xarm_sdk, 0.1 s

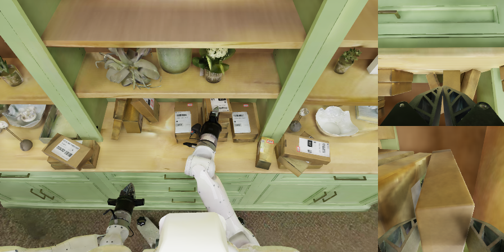R 618 -125 231, 95 -29 -13, 14 2 99, 43. L 347 266 72, 91 -2 -40, 2 100 1, 0. Camera -3 3 1085, 54 0 -84, -1 -100 -1
right.set_servo_cartesian([618.1, -124.6, 231.5, 97.3, 3.3, 73.3])
right.set_gripper_position(419)
left.set_servo_cartesian([347.3, 265.7, 72.2, 179.1, 66.2, 177.9])
left.set_gripper_position(0)

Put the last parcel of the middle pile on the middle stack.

right.set_servo_cartesian([617.6, -125.0, 230.3, 97.9, 3.1, 73.3])
right.set_gripper_position(0)
left.set_servo_cartesian([347.4, 265.7, 72.3, 179.1, 66.2, 177.9])
